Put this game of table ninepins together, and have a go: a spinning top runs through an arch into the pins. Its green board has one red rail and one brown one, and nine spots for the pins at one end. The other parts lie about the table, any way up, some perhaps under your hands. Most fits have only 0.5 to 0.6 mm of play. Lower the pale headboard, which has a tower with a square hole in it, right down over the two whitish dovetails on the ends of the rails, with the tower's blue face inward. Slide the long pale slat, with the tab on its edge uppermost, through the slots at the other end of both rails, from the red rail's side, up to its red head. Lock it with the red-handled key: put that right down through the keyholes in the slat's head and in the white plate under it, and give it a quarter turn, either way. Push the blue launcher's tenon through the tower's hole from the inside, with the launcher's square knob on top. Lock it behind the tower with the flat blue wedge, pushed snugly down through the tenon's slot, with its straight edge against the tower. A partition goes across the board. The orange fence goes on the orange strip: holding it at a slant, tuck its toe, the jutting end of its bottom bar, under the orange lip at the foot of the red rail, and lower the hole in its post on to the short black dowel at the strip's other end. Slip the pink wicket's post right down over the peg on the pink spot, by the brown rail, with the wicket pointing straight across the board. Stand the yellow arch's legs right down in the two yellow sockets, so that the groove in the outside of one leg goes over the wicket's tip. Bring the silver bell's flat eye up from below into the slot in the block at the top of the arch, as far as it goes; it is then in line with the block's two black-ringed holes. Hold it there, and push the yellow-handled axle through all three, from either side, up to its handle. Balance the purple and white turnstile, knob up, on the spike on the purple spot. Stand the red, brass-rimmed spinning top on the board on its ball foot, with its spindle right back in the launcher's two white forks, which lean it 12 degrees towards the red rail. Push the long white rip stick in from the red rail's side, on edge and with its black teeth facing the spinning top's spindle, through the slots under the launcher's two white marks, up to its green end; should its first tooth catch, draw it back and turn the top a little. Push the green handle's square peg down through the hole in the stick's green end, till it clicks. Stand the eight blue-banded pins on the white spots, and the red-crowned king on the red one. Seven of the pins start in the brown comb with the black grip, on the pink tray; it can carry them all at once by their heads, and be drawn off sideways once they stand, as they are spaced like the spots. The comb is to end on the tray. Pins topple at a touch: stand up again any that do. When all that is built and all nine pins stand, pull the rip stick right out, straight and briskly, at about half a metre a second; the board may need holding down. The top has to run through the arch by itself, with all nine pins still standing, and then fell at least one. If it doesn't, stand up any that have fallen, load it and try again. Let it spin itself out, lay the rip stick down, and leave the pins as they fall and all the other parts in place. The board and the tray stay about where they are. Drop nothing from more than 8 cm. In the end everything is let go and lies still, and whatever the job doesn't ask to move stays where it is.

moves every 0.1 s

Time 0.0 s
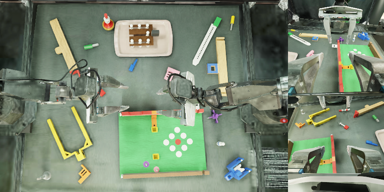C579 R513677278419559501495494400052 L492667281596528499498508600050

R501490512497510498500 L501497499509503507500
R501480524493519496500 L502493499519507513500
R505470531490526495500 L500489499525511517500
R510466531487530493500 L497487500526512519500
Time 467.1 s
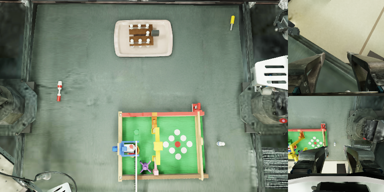C579 R573633279500600500400500499035 L443692197524586456586502551043

L448516522526516512500
L453517530528514511500
L457519535529513511500
L466522536526509509500
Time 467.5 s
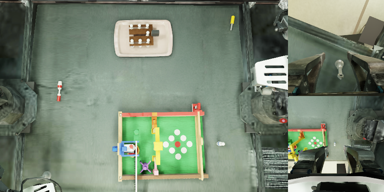C579 R573633279500600500400500499035 L426698207505599484593501536043

L474524535523507507500
L485517523514504504500
L492510513508501502500
L497506506504500501500
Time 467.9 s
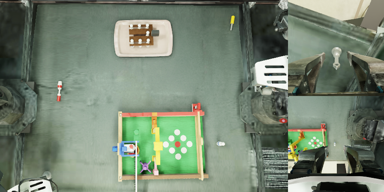C579 R573633279500600500400500499035 L421702213501600497595500531043

L498505504503500502500
L498505503502500502500
L498505503
L499504502
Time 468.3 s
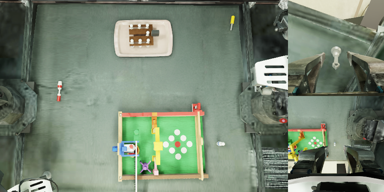C579 R573633279500600500400500499035 L421703214500600499595500531043

L499502501
hold
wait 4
L500497508500498499500
L499494514498496499500
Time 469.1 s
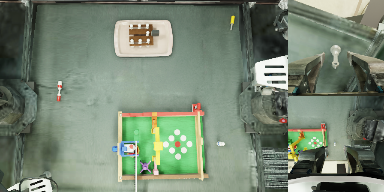C579 R573633279500600500400500499035 L420703216499600500595501531043

L498501514499496499500
L498511511500496500500
L499515506
L501513503
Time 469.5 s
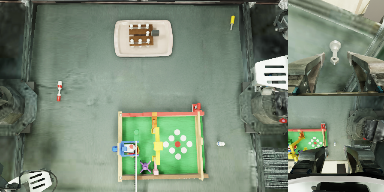C579 R573633279500600500400500499035 L418706219499600500594501533043

L502508501
L503504501
L503502501
L502501500
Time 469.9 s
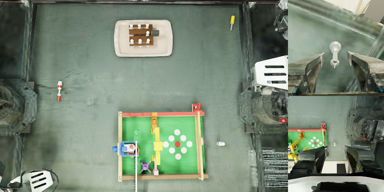C579 R573633279500600500400500499035 L419708219499600500594501533043

L502501500
hold
hold
hold
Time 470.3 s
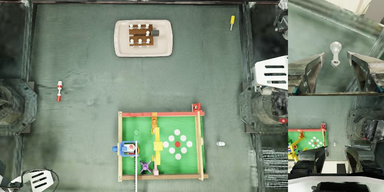C579 R573633279500600500400500499035 L419708219499600500594501535043

L500504500
L500508501
L500510501
L500510501
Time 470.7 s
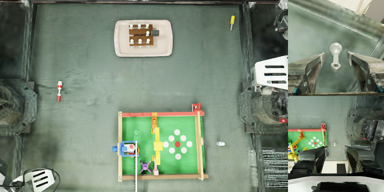C579 R573633279500600500400500499035 L419711219499600500594501535043

L500509500
L501508499
L501508500
L501508500
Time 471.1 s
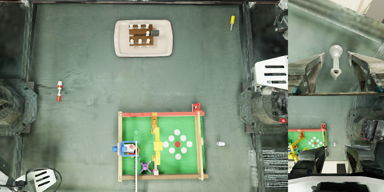C579 R573633279500600500400500499035 L419714219499600500594501535043

L500505500
L500502500
hold
hold
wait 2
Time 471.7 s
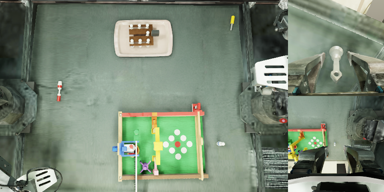C579 R573633279500600500400500499035 L419714219500600500594501535043

L500500500500500500460
L500500500500500500460
L500500500500500500470
L500500500500500500481
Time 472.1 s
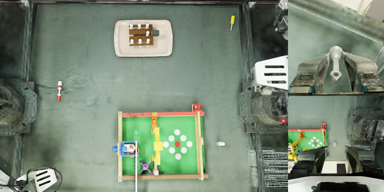C579 R573633279500600500400500499035 L419714219500600500594501535020

L500500500500500500481
L500500500500500500481
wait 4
L503482496498500499490
L506464493497500498490
L513463504497498498490
L519471517498496499490
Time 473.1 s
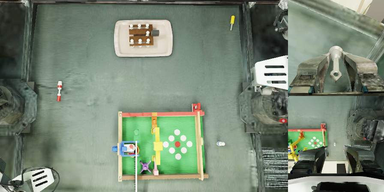C579 R573633279500600500400500499035 L421706221500600499593500536020

L522480528500495500490
L514488521500497500490
L512493523500497500490
L514496528500497500490
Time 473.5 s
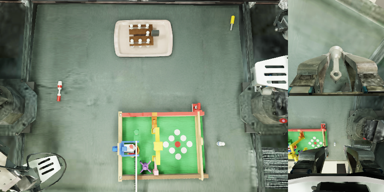C579 R573633279500600500400500499035 L426702230500600499591500541020

L519496535500495500490
L513497524500496500490
L511501524500496500490
L510505529500497500490
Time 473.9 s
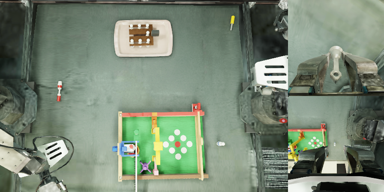C579 R573633279500600500400500499035 L431702240500600499589500546020

L513506534499496499490
L509503521499497499490
L504508515500498500490
L501512512
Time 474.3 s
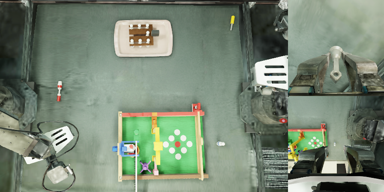C579 R573633279500600500400500499035 L434704249501600499587500550020

L501514513501499502490
L501513511
L501510508
L501509504
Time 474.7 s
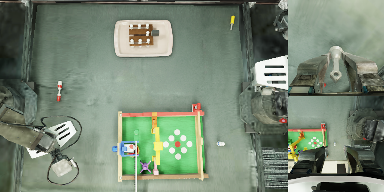C579 R573633279500600500400501499035 L434709252500600500586500551020

L500509501
L500509500
L499509500
L499509500
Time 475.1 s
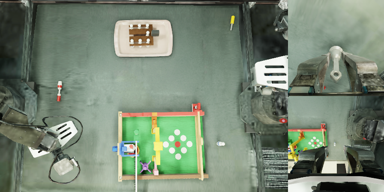C579 R573633279500600500400501499035 L434711253500600499586500551020

L500508500
L500505500
L500502500
hold
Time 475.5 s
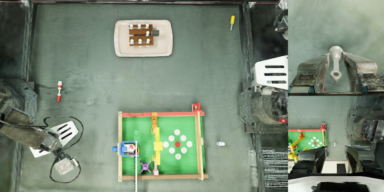C579 R573633279500600500400501499035 L434713253500600499586500551020

hold
L500502500
L499503500
L500503500
L500503500
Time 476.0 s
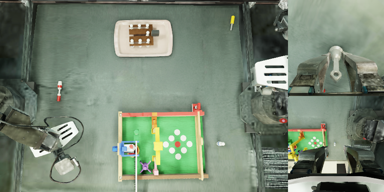C579 R573633279501600500400501499035 L434714253500600500586500551020

L500504500
L499504501
L499503501
L500500500
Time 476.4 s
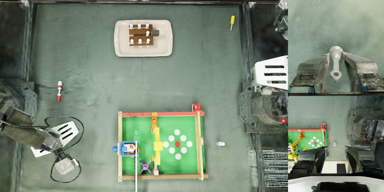C579 R573633279501600500400501499035 L434714253500600499586500551020

L500500500
L500499500
L500498500
hold
L500499499500500500525
L501499499500500500525
L501499499500500500521
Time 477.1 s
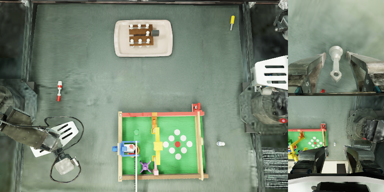C579 R573633279501600500400501499035 L434714253499600500586501551040

hold
hold
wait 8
R491509510502503500500 L504482497499500498500
R482518519504505500500 L508463495498500496500
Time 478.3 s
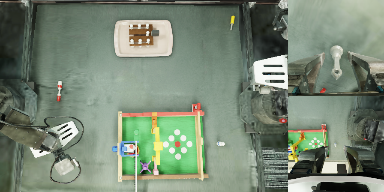C579 R572634280500600502400500500035 L435711252500600499586500551044

R474527534506508501500 L508446497498500496500
R473531545508510502500 L506438500498500496500
R477533552510511502500 L508435505497502494500
R481534555511510502500 L511435509496503491500
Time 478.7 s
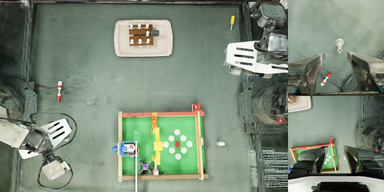C579 R562645295498599511401497512035 L437689252507600496587496549044

R487534556511508501500 L514436514496504488500
R491534558510508500500 L515436518496505486500
R498533559510507499500 L512438522498506486500
R503533559511506499500 L508438525499506486500
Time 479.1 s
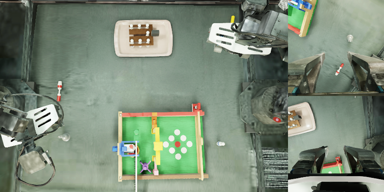C579 R559657315500597523402495521035 L441667259523597492589483542044

R509532558511505499500 L500439528501508487500
R512532556511504498500 L494441530503508487500
R518532555510503497500 L485443531505509490500
R522532554510502497500 L478446530507510493500
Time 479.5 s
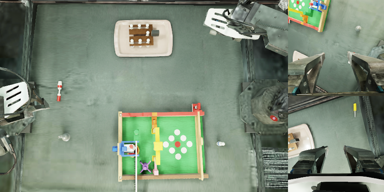C579 R563670335504594534404495526035 L437646269535593493590468529044

R527533551509501496500 L469451528508511498500
R530534548508501496500 L462455526509512501500
R533534544508500496500 L463467521509513513500
R536535541507499495500 L468477517508515524500
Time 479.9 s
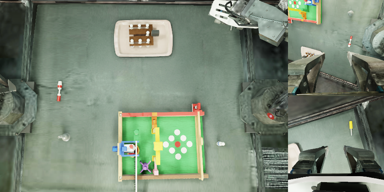C579 R573683352510590543404497527035 L423631277528596498596472509044

R538537536506497495500 L493497509505511529500
R540539532505496496500 L517514503502506529500
R539541525503496497500 L519515500501503519500
R538542520502496497500 L511509500500501509500
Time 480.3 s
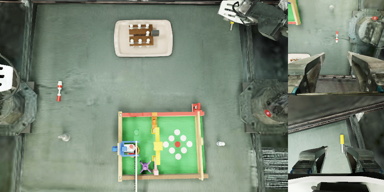C579 R587698363513587547403501524035 L426634279501600500600499500044

R524537515502496499500 L504502500
R512531513503497501500 L502501500
R502517507502497501500 L502501500
R500506502 L502501500
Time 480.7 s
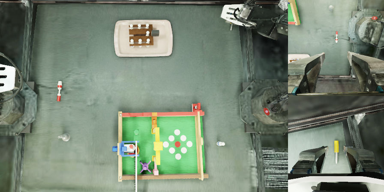C579 R592708367512586549402502521035 L426634279500600500600500500044

hold
hold
hold
hold
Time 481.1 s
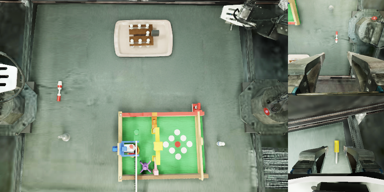C579 R592708367511586549402502520035 L426634279500600500600500500044

R501498500
R500498501
R500497501
R500498501
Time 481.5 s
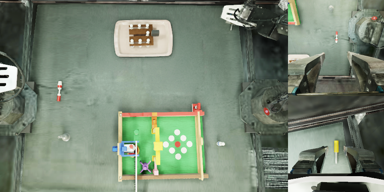C579 R592708367511586549402501520035 L426634279500600500600500500044

R499498501
hold
hold
R501504502500501500500
R501508504500502500500
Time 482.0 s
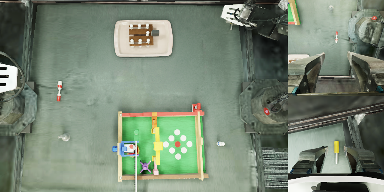C579 R592708367511586550402500521035 L426634279499600500600501500044

R501508504
R501508504
R500509504
R500509504
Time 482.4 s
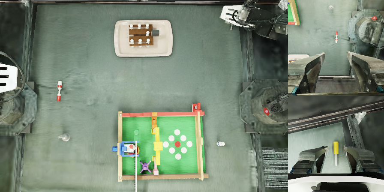C579 R592711368512586550403501522035 L426634279499600500600501500044

R500508504
R500509504
R500510504
R500507503
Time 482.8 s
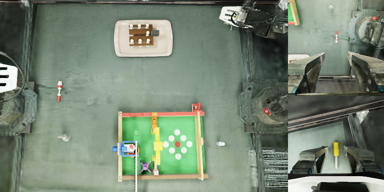C579 R593713369512586550403501522035 L426634279499600500600501500044

R500504503
R500501502
R500501502
R500501502
R500501502
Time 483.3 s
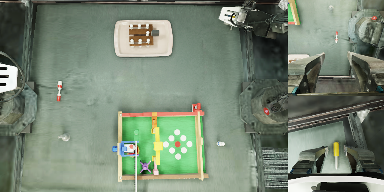C579 R593714369512586549402501522035 L426634279499600500600501500044

R500500502
R500500502
R499499502
hold
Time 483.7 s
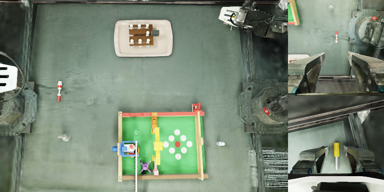C579 R592714369512586550402501522035 L426634279499600500600501500044

hold
hold
hold
R500500500500500500464
R501500500500501500464
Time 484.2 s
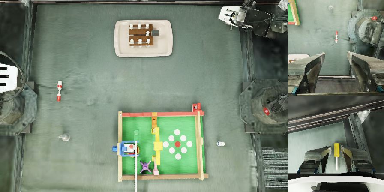C579 R592714369512586550403501522016 L426634279499600500600501500044

R500500500500500500479
R500500500500500500490
R500500500500500500490
R500500500500500500490
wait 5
R495483501502500501490
R490465502503499502490
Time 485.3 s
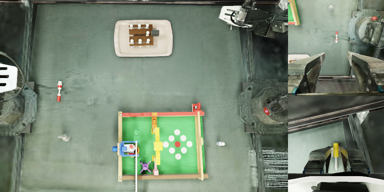C579 R592712369512586550403501523011 L426634279499600500600501500044

R477464500503496502490
R464474496502493502490
R456483493501490501490
R467488495501492500490
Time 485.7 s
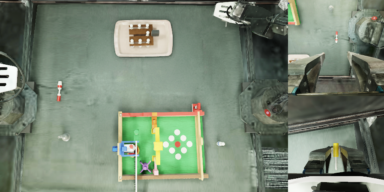C579 R582704368508586551401500515011 L426634279499600500600501500044

R468493493500493500490
R465497490499492500490
R458499486499490499490
R468500489499492499490
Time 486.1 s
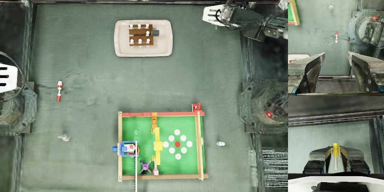C579 R571703364504586551400500507011 L426634279499600500600501500044

R469499488499493500490
R467498487500493500490
R460497483500491500490
R469498486500492500490
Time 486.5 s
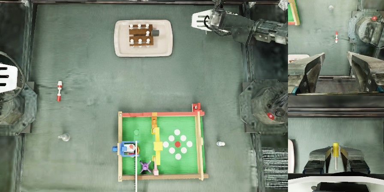C579 R560703359500586550400501498011 L426634279499600500600501500044

R470498485500493500490
R469498482500493500490
R462498478500491500490
R470498483500493501490
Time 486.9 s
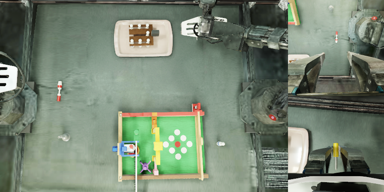C579 R550702353496587550401501490011 L426634279499600500600501500044

R472499482500493501490
R470499479500493501490
R465498474501491500490
R473498479501493500490
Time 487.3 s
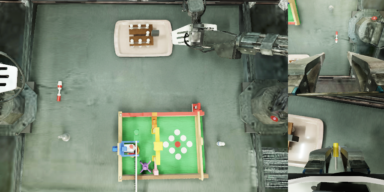C579 R541702346492587549402501482011 L426634279499600500600501500044

R474498478501493500490
R473499476500493500490
R468500471500491500490
R475500476500493501490
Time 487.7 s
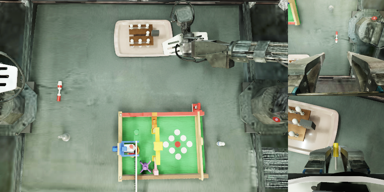C579 R533703337488587548403501474011 L426634279499600500600501500044

R477499476501494501490
R476500473501494501490
R471500467501491501490
R478500474501493500490
